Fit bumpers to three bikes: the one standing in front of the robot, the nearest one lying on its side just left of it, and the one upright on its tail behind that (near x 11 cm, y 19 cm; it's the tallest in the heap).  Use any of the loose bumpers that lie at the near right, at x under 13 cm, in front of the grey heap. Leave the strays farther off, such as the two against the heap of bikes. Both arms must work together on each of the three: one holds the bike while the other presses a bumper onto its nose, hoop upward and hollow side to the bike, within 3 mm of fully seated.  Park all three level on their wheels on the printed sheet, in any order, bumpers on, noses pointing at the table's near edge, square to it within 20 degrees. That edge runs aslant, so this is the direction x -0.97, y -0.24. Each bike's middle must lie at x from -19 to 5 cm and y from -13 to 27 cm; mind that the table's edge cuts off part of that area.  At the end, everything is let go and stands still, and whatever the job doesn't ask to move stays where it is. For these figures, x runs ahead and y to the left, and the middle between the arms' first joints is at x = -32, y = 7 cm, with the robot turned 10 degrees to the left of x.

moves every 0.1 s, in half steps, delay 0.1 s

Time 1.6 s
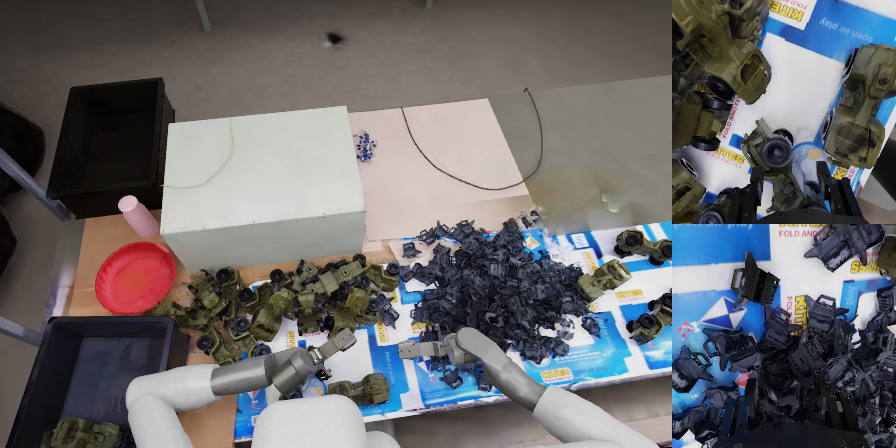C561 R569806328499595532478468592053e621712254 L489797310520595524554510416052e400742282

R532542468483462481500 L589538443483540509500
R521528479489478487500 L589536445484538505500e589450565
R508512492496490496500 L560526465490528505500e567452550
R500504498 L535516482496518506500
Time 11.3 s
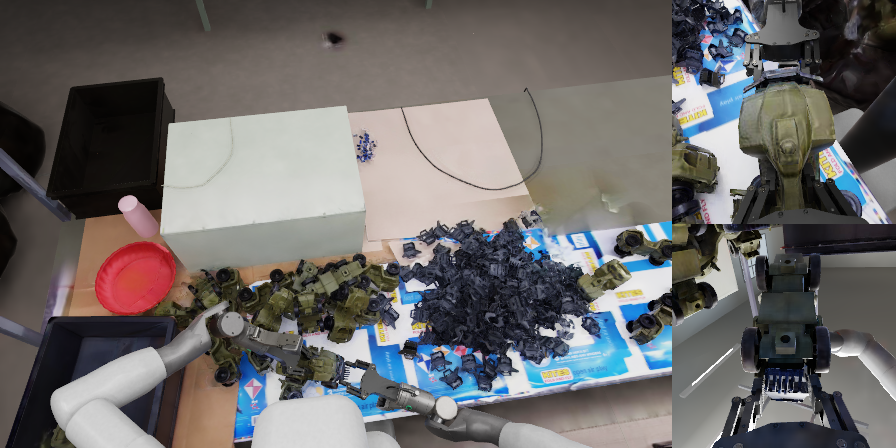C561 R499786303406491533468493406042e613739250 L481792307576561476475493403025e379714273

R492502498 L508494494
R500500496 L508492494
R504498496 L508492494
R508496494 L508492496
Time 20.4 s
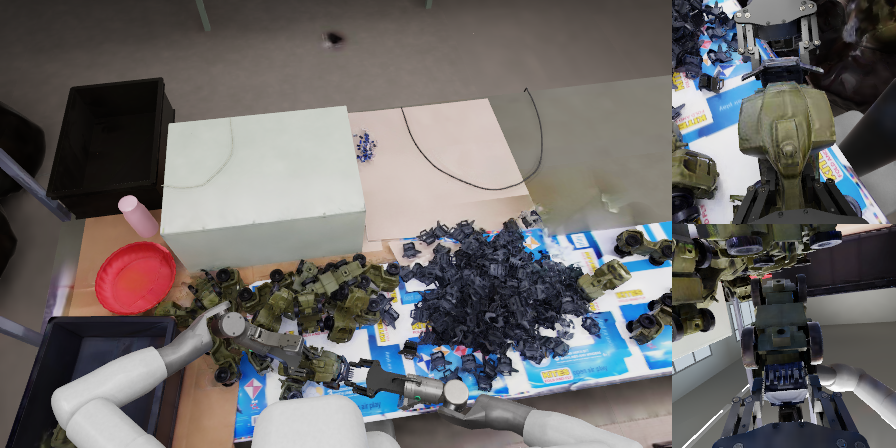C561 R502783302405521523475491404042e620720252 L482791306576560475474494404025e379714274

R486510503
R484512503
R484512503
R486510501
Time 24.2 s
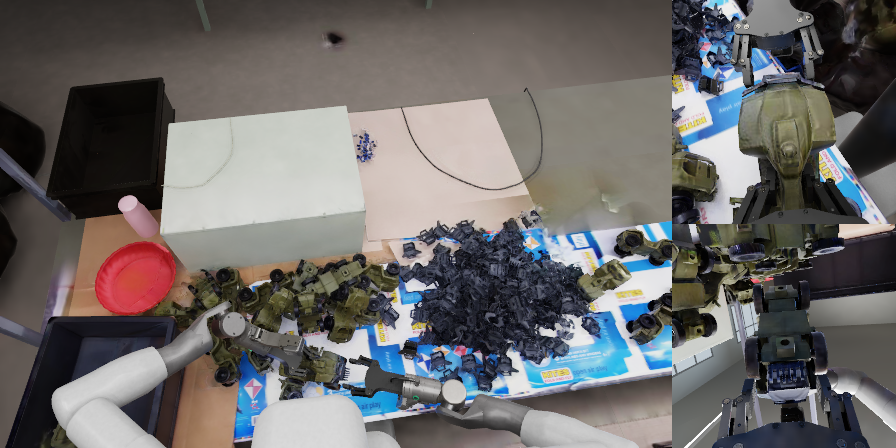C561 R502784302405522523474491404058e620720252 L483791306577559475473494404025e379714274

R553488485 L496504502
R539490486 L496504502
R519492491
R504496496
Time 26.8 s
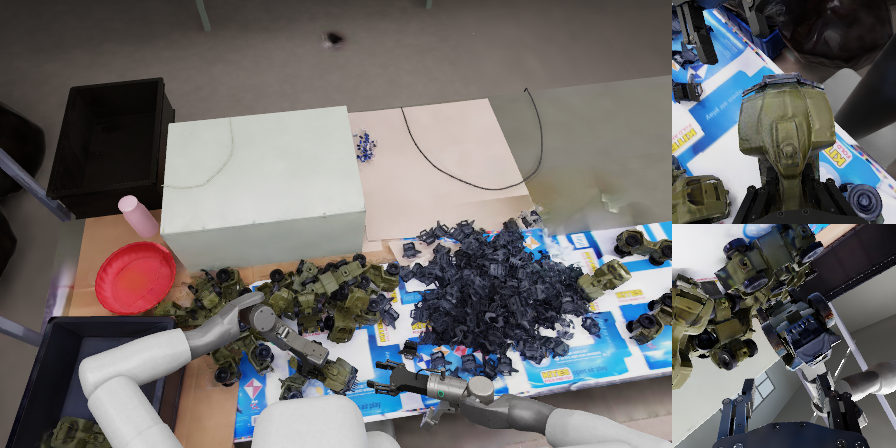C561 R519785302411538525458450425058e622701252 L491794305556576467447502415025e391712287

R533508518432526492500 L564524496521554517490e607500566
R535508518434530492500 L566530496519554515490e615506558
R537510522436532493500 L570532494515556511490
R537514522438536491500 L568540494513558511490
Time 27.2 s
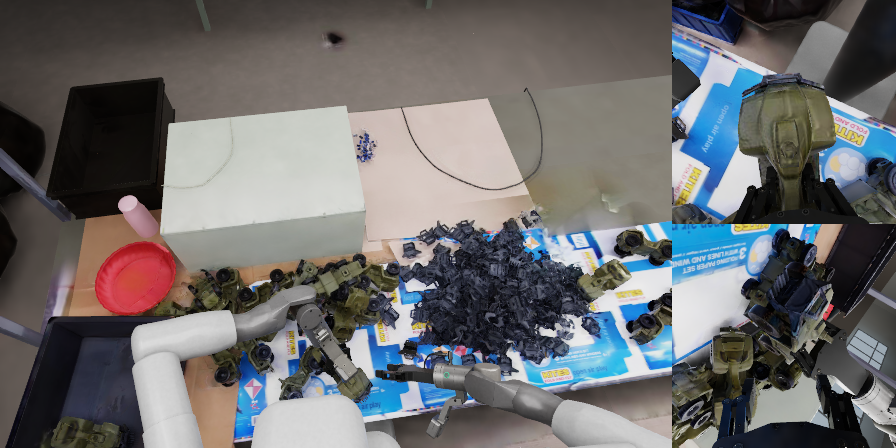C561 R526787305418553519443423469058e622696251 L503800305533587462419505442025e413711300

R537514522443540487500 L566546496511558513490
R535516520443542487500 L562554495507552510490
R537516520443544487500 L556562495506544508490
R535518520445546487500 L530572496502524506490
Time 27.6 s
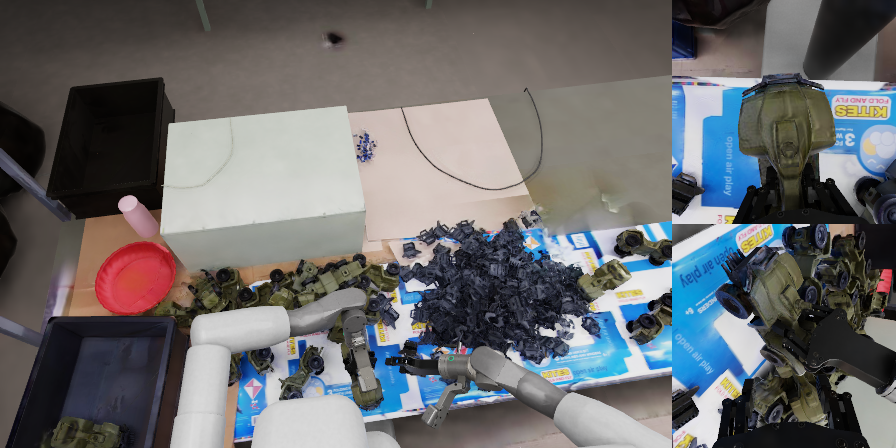C561 R533791308428568515436427524058e622696251 L515809304510591460402501478025e438715305

R535516520447546487500 L514576497500508502490
R535518522451550485500 L500564500
R535520526453554483500 L502546496
R533522522455556484500 L506526494
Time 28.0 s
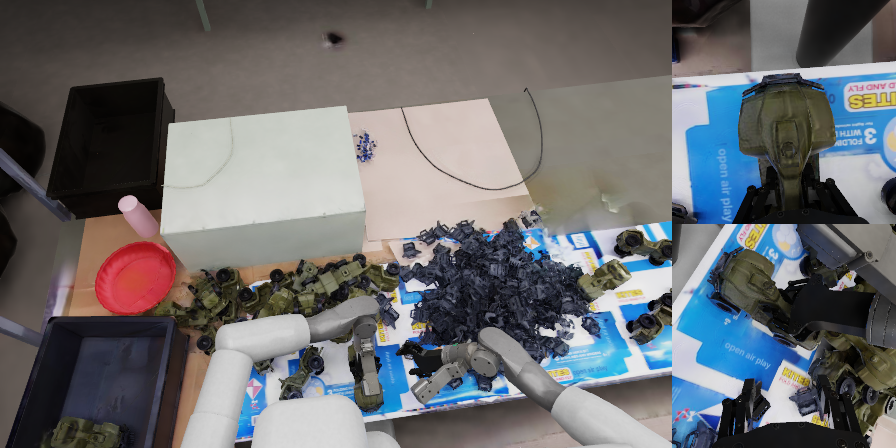C561 R541795311441580509447453571058e622700252 L517823305505592461401499485025e448723302

R533522522459560482500 L506516492
R535522522461560480500 L504506496498500498519
R533522522463560482500 L504500496498500500519
R531524524465562482500 L504490498500500500516
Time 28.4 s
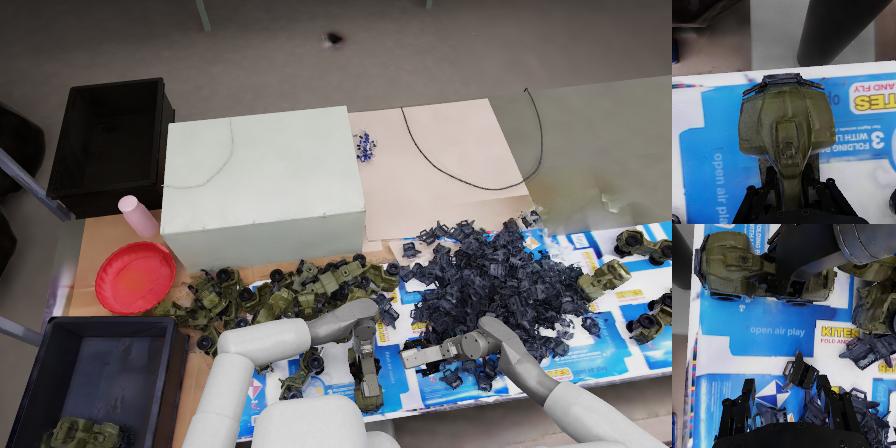C561 R549801315457590505481485597058e622708254 L517826304505591460401499485032e448728301

R531524522465564480500 L504484498
R529524522471566480500 L502452498
R529526524475566481500 L502424500
R533530522479568477500e479564517 L502406502e479430519
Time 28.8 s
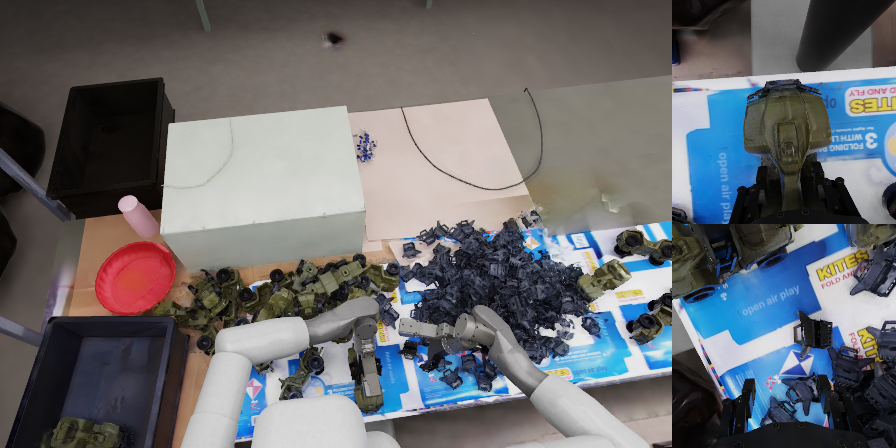C561 R557807318473596499528509596058e619718258 L518820303505591460401499485042e446725302

R531530522481568475500e479548527 L500404502502502496500e479424517
R535532518483570475500 L465418512505510486530
R521518515491538483500 L468456508503508488530
R543520522489554473500e492420578 L453464509503510484520
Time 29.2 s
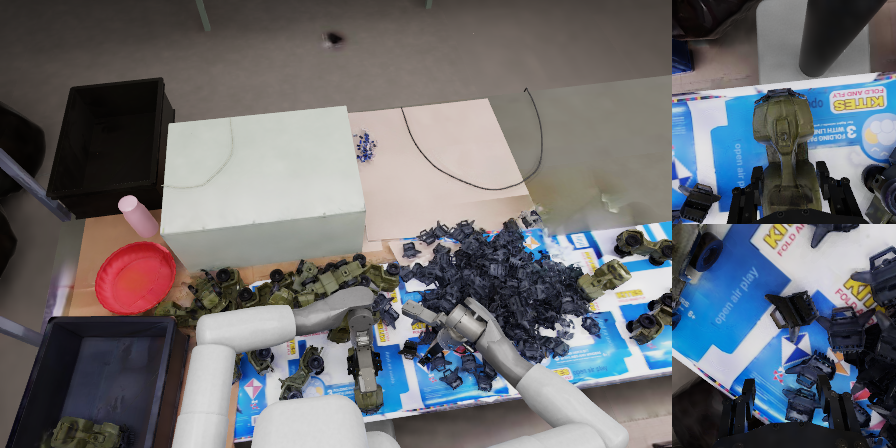C561 R560813320484599495564514575058e616723264 L515803304509591460401504488059e437713305

R561526525486570465500e482444575 L428466506506520470505e390452490
R567532526482584459500e472470577 L389468520510524458500e347456472
R563530519482576461500e472480569 L373486519512526459500
R561526511482566465500e473482561 L377496513512524457500
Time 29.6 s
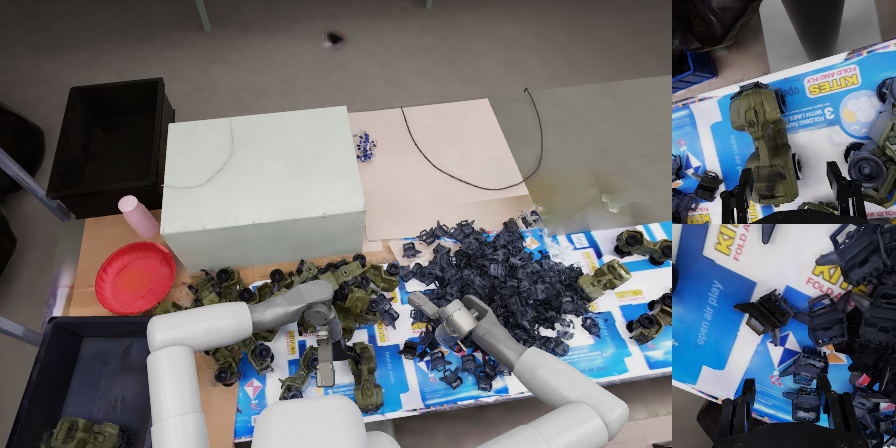C561 R563816324491599494583511554058e615716273 L498798308524590463404527504071e415707301

R552516505484548471500e479484547 L381510510512522457500
R538506504491526481500e486484531 L383520510514522457500
R513500511500506494500 L389532508516520461500
R500498506 L395540508514516461500
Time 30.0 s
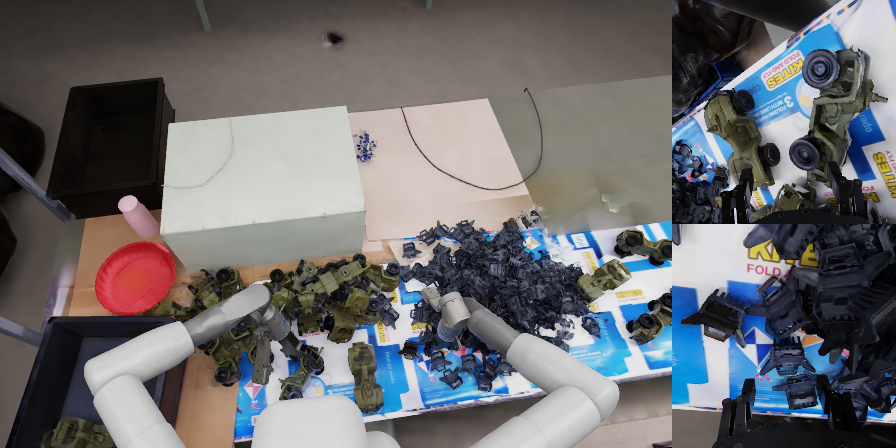C561 R570819324503599487595502531058e612714280 L474801312543584468418552526071e389715285

L420534506512512469500e457530440
L428528502509512474500e470508458
L446520497505508484500e481504473
Re498490508 L470510494500504492500
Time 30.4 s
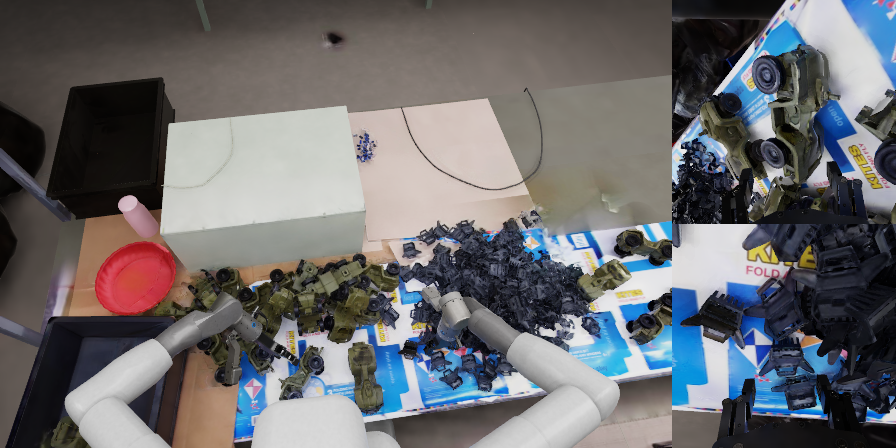C561 R570819325503599487595501531058e612713280 L462806314555578471431562537071e381722275

Re498490508 L492502496
hold
R498498504
hold
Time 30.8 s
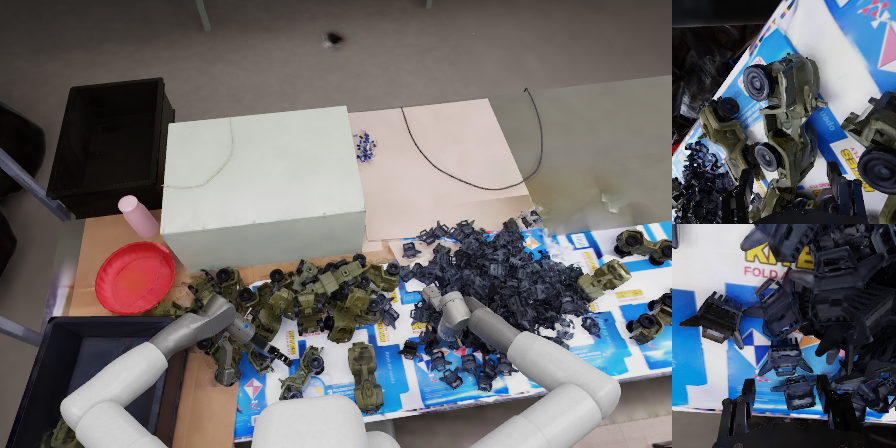C561 R570819325503599487595501531058e612712281 L459806313556577471432563537071e380722273

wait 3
R500520498500500498495 L506508496
R502538494498500498495 L510516493498502500500
R505550488 L521534481498504500500
R507554488 L529546476498504500500e521498527
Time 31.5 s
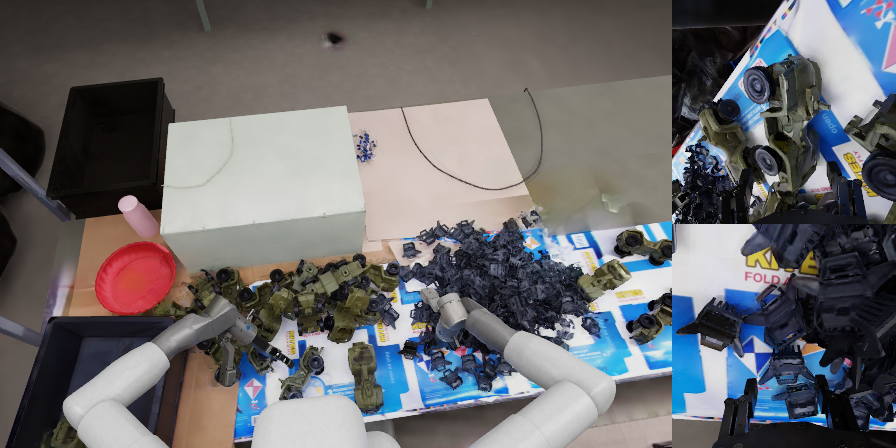C561 R570823325503599487595501531054e610714282 L461808312556577470433564538071e381722274

R505550488 L530550472496504502500e522496529
R505544488 L523548477498506504500
R504530492e489500515 L523540483
R502520494e491494516 L523536483
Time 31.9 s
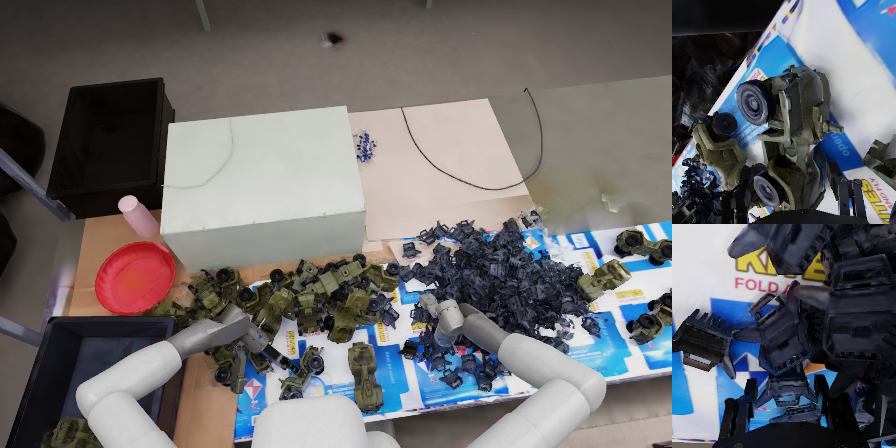C561 R570832323503599487595501531054e609717284 L467817308555577467434564539071e385724279

R504508500500498498495 L521532485e515504515
R502502502500500498495 L521530487e515500517
R502500500500500498495 L511522491
R502500502500500500495 L506514496
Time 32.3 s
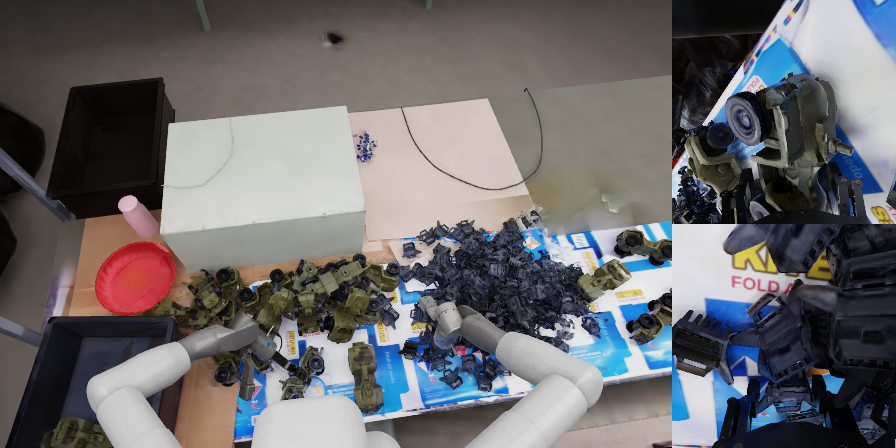C561 R571834323504599486595501531049e607716285 L471823305555576467434564539071e388726281

R502500500500500500495 L502508498500500500460
R502500500500500500495 L500504500500500500460
R502500500500500498495 L500502500500498500460
R502500500500500498495 L500502500500498500460
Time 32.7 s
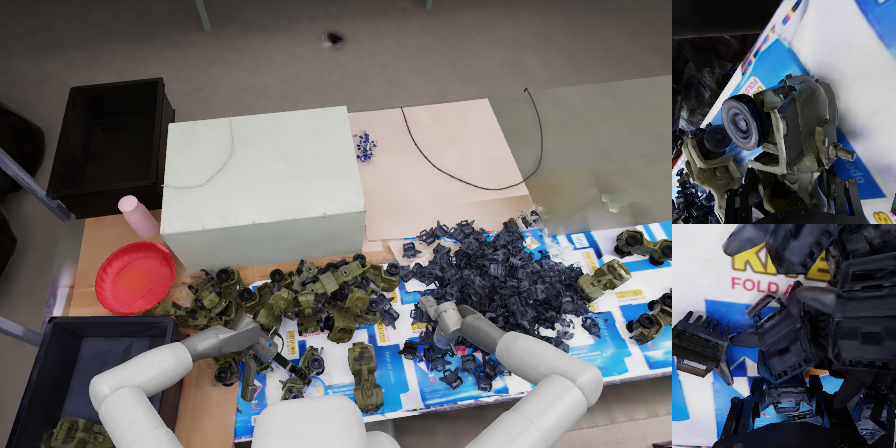C561 R571834323504599486595501531043e607716285 L472825304555576467434564539062e389726281

R500500500500500500495 L500502500500500500460e502494504
R500500500500500500495 Le502492504
R500500500500500500508
hold
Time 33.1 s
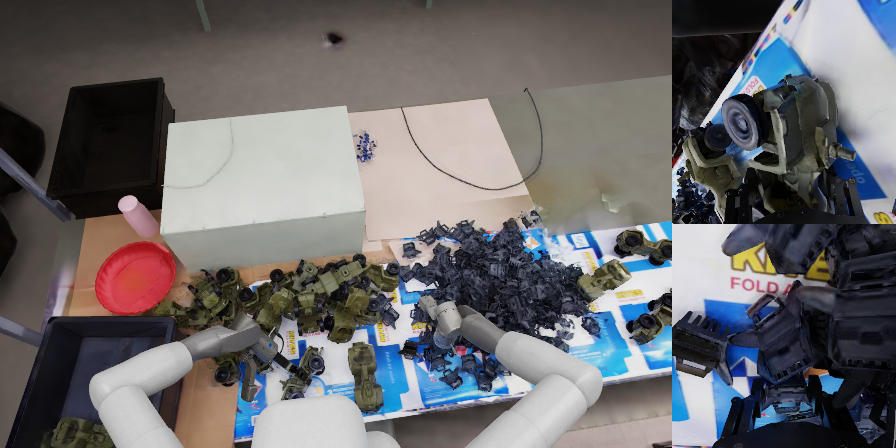C561 R571834323504599486595500531043e607716286 L472825304555576467434565538062e389725282

hold
hold
R502482500 L498486500
R502464500 L498472500
R488436495508496506500 L500438502
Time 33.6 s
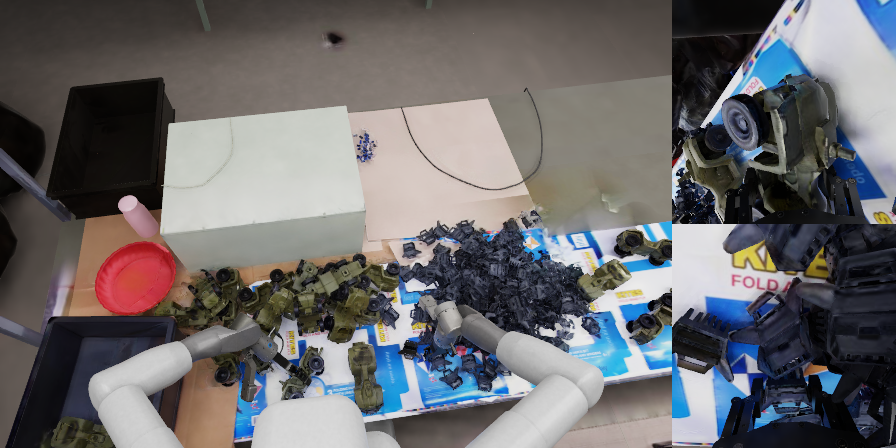C561 R571832323504599486595500531043e609715284 L471824304555577466434564538062e388724282

R474416491515490513500 L502410504
R451424477535482526500 L504400504494488504490e476440491
R432440468552476539500 L504406502486478507490e482434495
R429462452558478545500 L496426498471462516490
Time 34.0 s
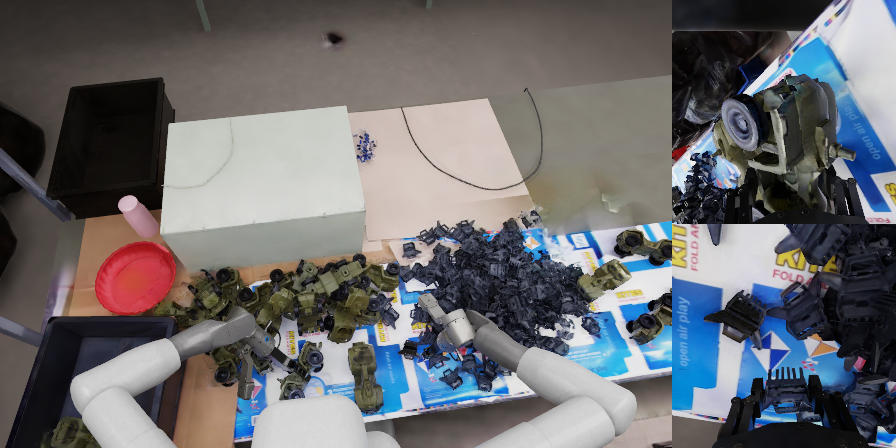C561 R564818322492599506591505541043e616708271 L472807304556576466430565530062e384716280

R439478451562482545500 L494438496459446524490
R449494449562488543500 L490450491448434529490e504420506
R455504447560490541500 L491452489440426533490e504424502
R459514452562492539500 L489460485434422536490e500442496
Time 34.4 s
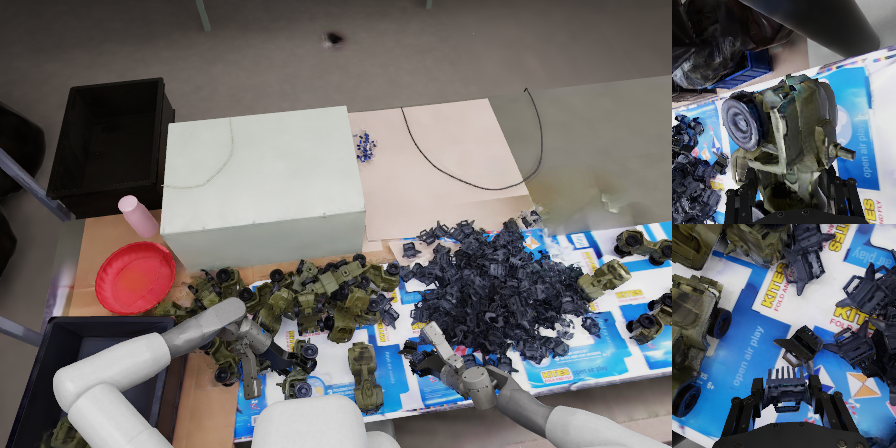C561 R551812317460578547582508556043e622704252 L472797303558574466419557486062e383704280

R460522454566492540500 L489466483432422538490e495462490
R459532452566492540500e463626596 L491476481432424536490
R459538450564494540500e443662581 L495484484438430531490
R471554452538496530500e446642543 L495498488442434529490e487514487
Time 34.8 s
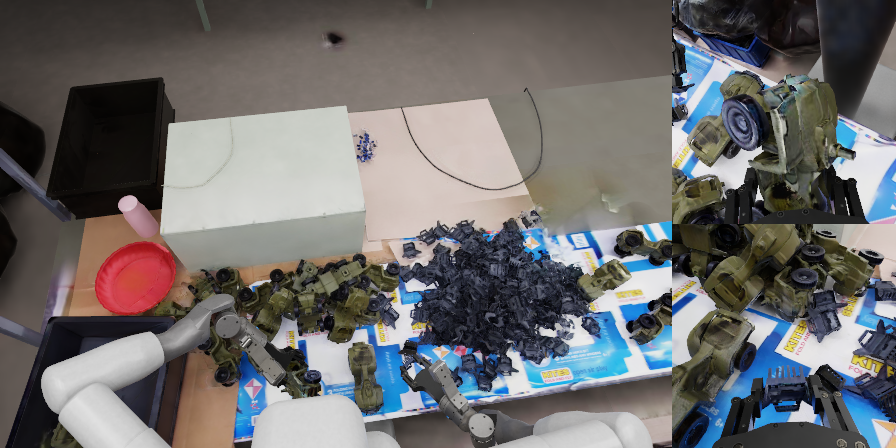C561 R544812314442537573578499562043e619716262 L471791301560572464435517426062e383697279

R484568465513498515500 L497504488442436529490e485528485
R499548488 L501510488440436529490
R500530496 L501518488440436529490
R500514498 L499530490442438531490
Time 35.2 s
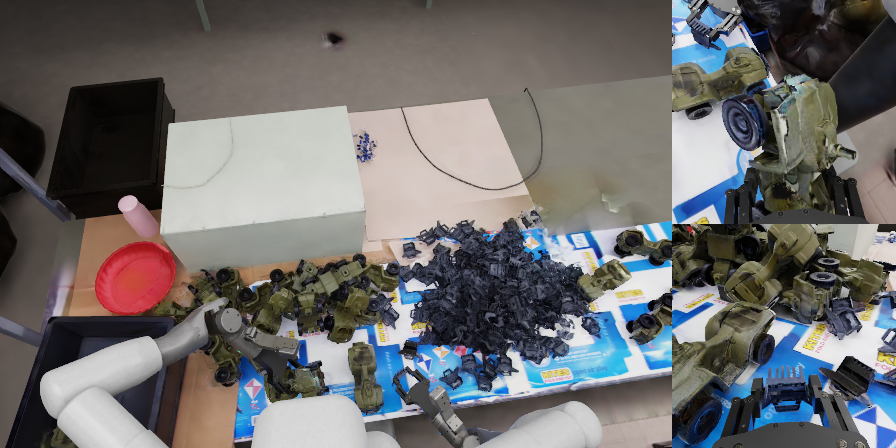C561 R541822309438522575577500563043e611735267 L470793298562569462479469407062e381700278

R502506500 L497538488440438531490e498540500
Re505500486 L497546490440438531490e500550500
Re507500484 L501550490438438529490
R504502498 L498558492447448525490
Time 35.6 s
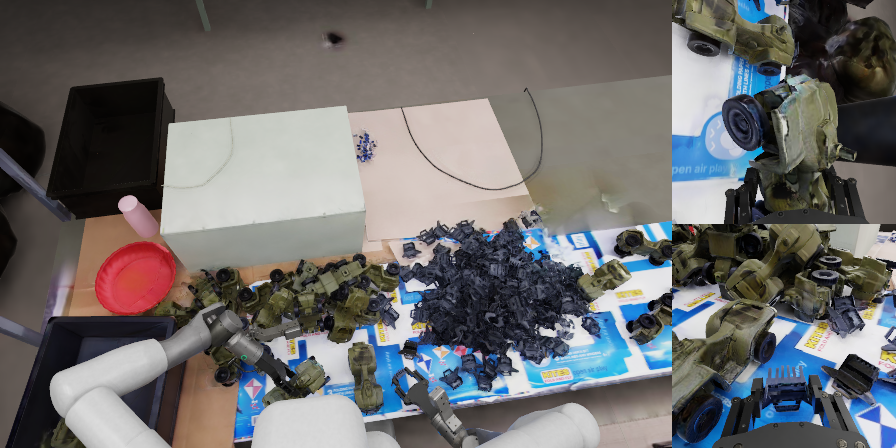C561 R540823309438522575577500564043e610736266 L470801296564567462529433432062e382707279

L498564492457458522490
L498572496475474515490
L500576498490490505490
L502558498e516544505
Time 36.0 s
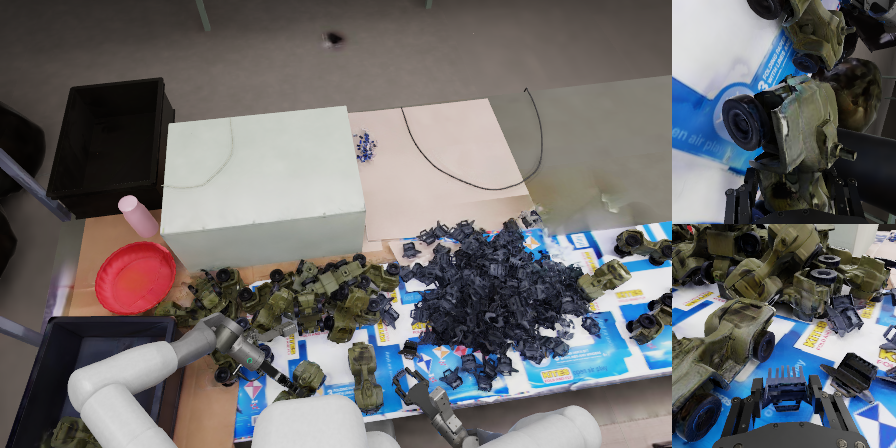C561 R541823309438522576577500563043e611736265 L469814295565565461553424461062e385715281

L500540496e508534498
L504514500
Re505500488 L504502502
Re505500488 L506496504
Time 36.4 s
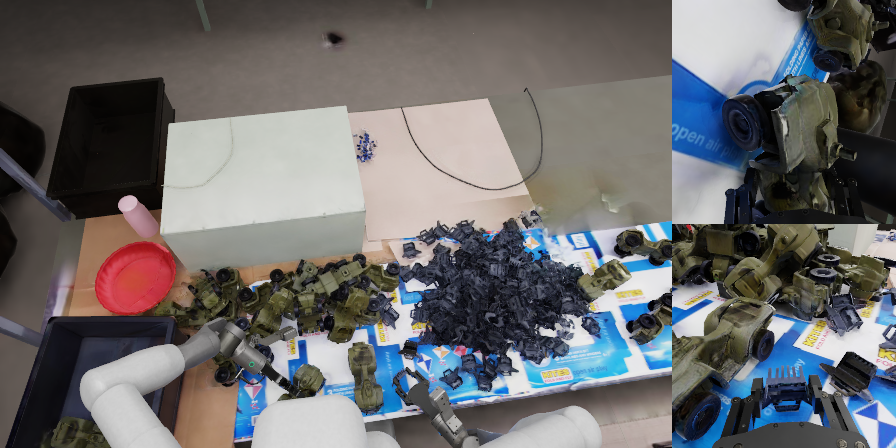C561 R541823309438522576577499563043e611736265 L468821294565565461554424462062e387721282

L506496502
L504496502
L504498502
L504498502
L504498502
L504496502
L504496502
L504496502
L502496502
L502496502
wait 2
R502506500 L504502502
R504514498498498500500 L504508502
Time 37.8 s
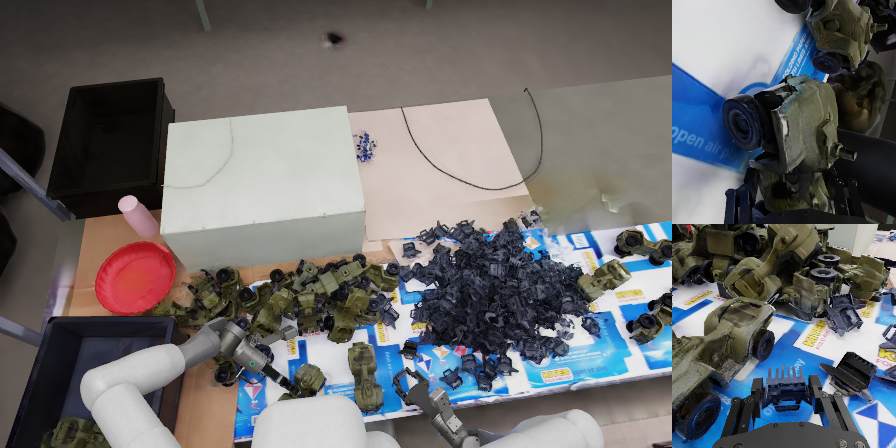C561 R541823309438522576577499563043e611736263 L469821295565565461553424462062e387721282

R506514492 L502518502
R509510488 L502526500
R511508485 L502524500
R513508483e503506480 L502516498
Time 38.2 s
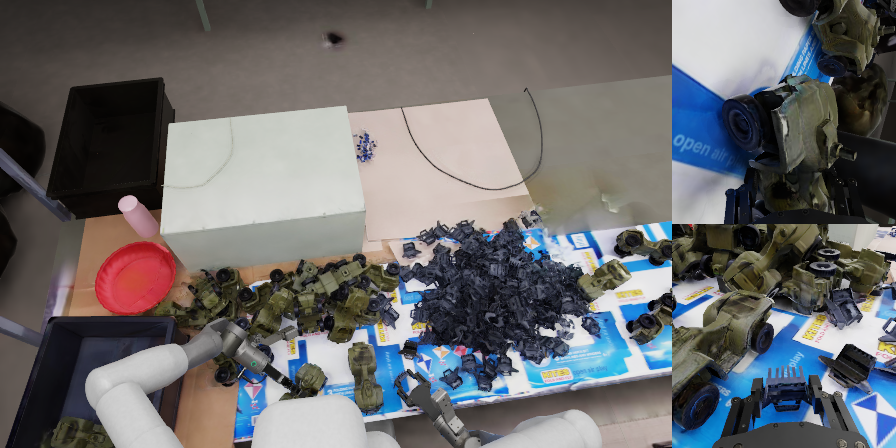C561 R542825307438522575577500564043e611737263 L470824295565565461553424462062e389723283

R515510481498500498500e507498478 L500508498498500500514
R517510479494500496500 L500504498498500500511
R517512481492500494500 L500504500506500508509
R517512481490500491500 L500504500511500517500
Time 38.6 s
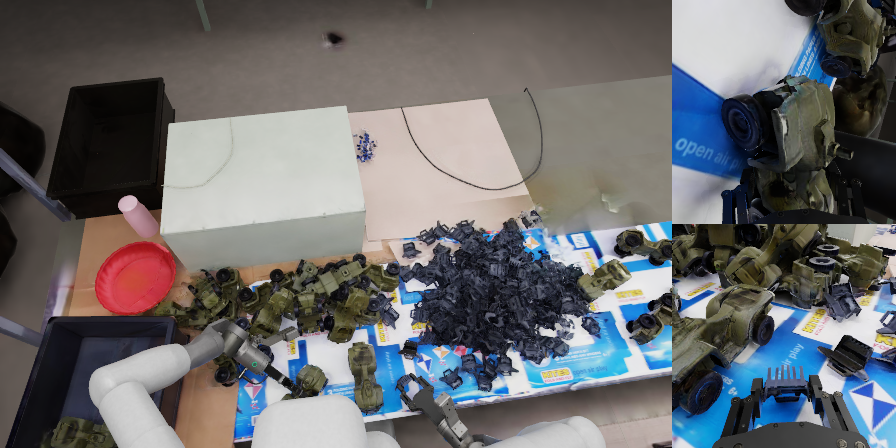C561 R544826305438524575577501564043e612736260 L470826295565566461554425462070e389723283

R515516481487500487500 L504496498516500529500
R515518481483500485500 L504496500522500537500
R513518485479500481500 L508492496524504537500
R511516487475500479500 L508494496524504539500e506496506
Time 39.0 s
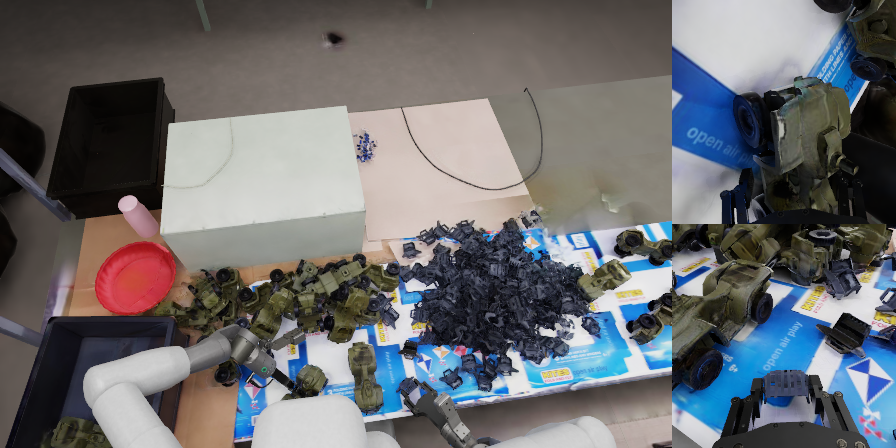C561 R547829301441537572577500564044e615731260 L469827295548583471569444455071e388720283

R509514490469500474500e523444487 L510494497524502539500e517502517
R509514490465500472500e523440485 L512494493524502537500
R506508494465500472500 L508496492524504539500
R504508496467498472500 L506496496524502539500
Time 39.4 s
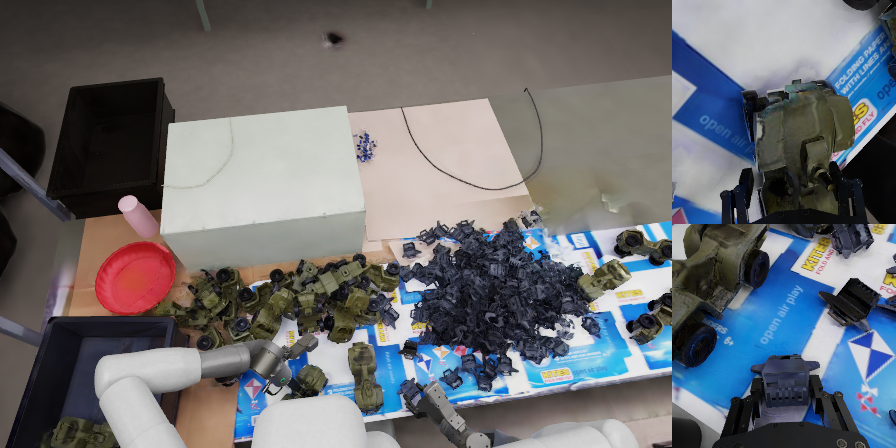C561 R549833299451563560577500563044e619721258 L470827295521597487582476448071e392720287

R502500502481498485519 L508498496518502531483
R498496504496500496520 L506498494513504523483e539522520
R500496504489500487514 L502500498507502512488e516522505
R498496502475500479500 L506502494
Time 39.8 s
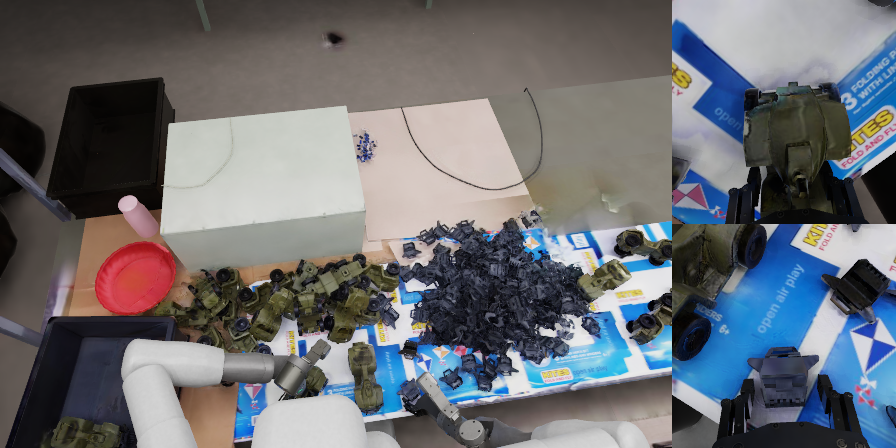C561 R550834298459576550577500564061e620716258 L470826295500600499584499445056e401721293

R496490506469500474500
R495488510467500472500
R493484514467498472500
R489482517471498474500
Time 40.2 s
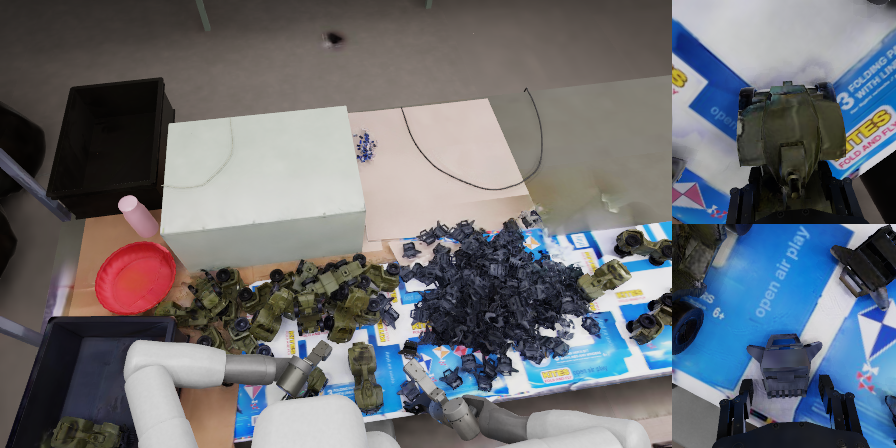C561 R551834296476593528577501563062e620714260 L471826295500600500584500445055e402723293

R489484517471498474500
R489486517469498472500
R493488522477498479500
R493492520485498485500 Le494510494
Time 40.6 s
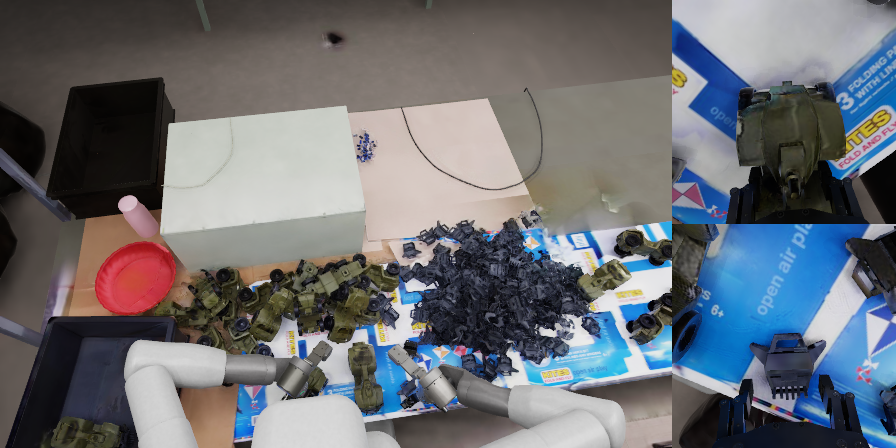C561 R550832296495600505577501564062e616720268 L471826295500600500584500445055e402723293

R499498512492500492500 Le494510494
R497498512
R502500506
R502500506
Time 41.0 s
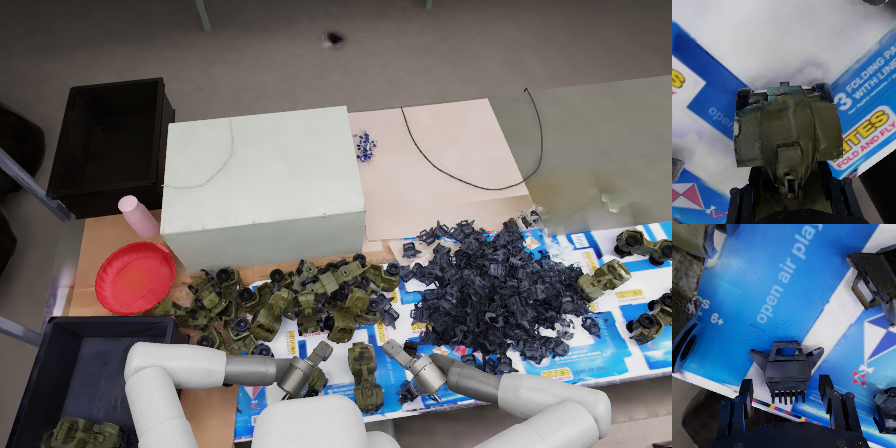C561 R550831297499600499577501564062e613722273 L471826295500600500584500445055e401724292

R502500506
R502500504
R500500504
R500500504
R502500504
R502500504
R500500504
hold
R502500504
R500500506502500498489 L500500500500502500488
R500500506500500496489 L500500500500502500488
R498500506500500494460 L500500498500500502460
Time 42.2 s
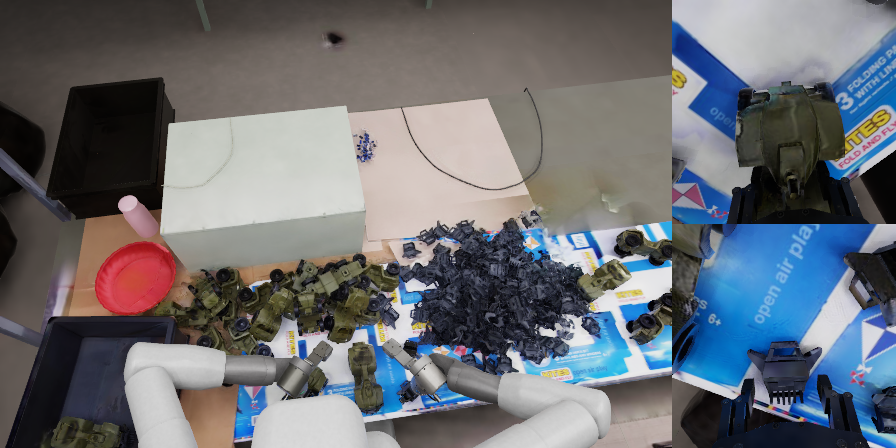C561 R550831297500600499577500564056e613723273 L471826295500600500583500445048e401724292

R499500510500500494460 L500500498502502502460
R498500508500500498460 L502500498502502500466
R500500506502500498460 L502500498500500500475
R502500506502500500460 L502500498500500500475
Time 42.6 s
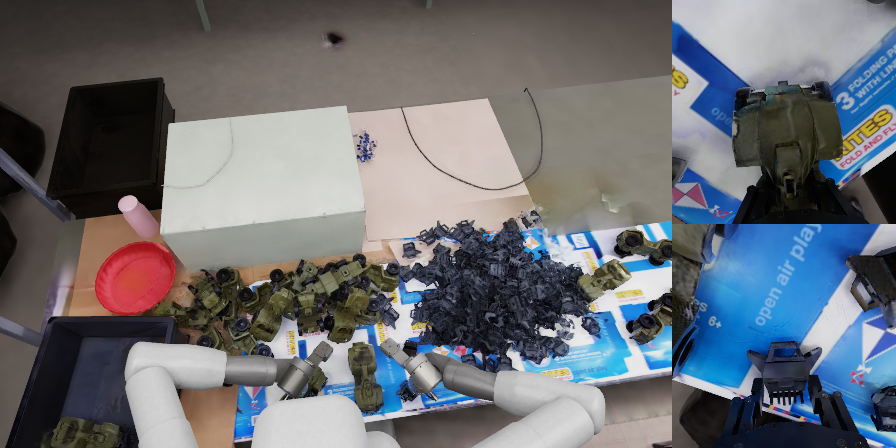C561 R550831298503600498577499564042e612724275 L471826295499600501583501444025e402724293

R502500506 L502500498500500500475
R502502504
R502502504
R502484504 L502486498500504500490
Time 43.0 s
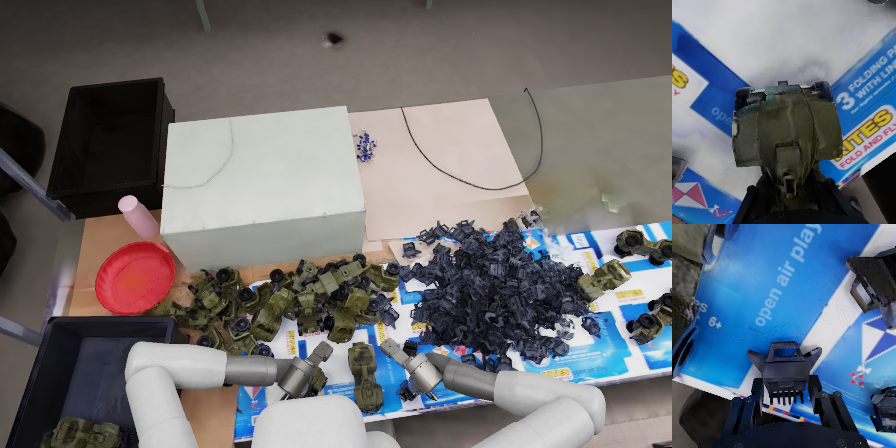C561 R549831298503600499577499564042e612723274 L471826295499600501583501444025e402724293

R500468504 L502472498500508500490
R494440506506496506490 L502436500500516500490
R486422505509494515490 L500410502500522498490
R468418506518486535490 L505402510502530496490
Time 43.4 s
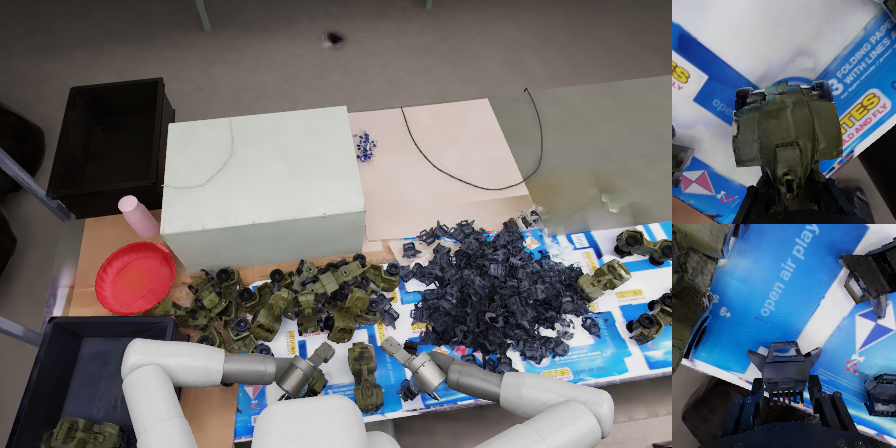C561 R549823297499600500576501565042e615719271 L471818294498600499578501438025e401719293

R452422505527478554490 L505408514502534496490
R448422495531476562490 L513432521500546492490
R449424489533476564490 L517454527501554488490e494464498
R451428485535478560490 L519470527499556486490e484494491
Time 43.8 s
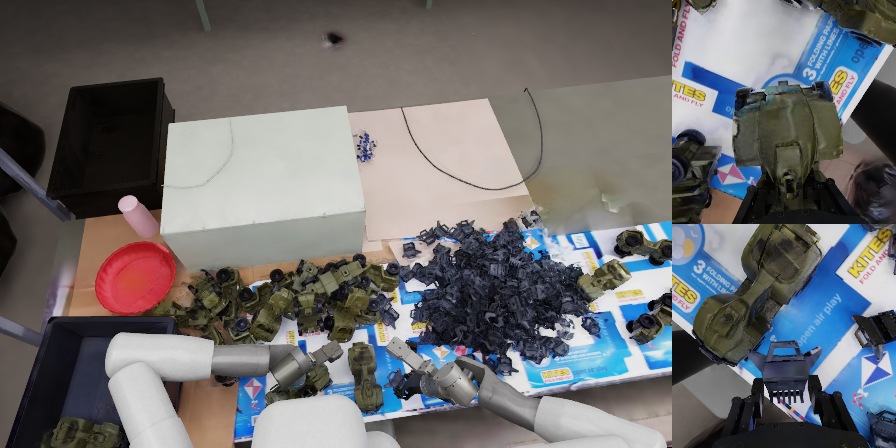C561 R537807299460590517562513578042e622705254 L473803296503600499556497417025e398710293

R453432487537480558490 L516472529499556484490
R451432487539482558490 L519476523497554478490
R454436491541486556490 L517474521497556476490
R453438489541488556490 L515472525500564472490e491408489
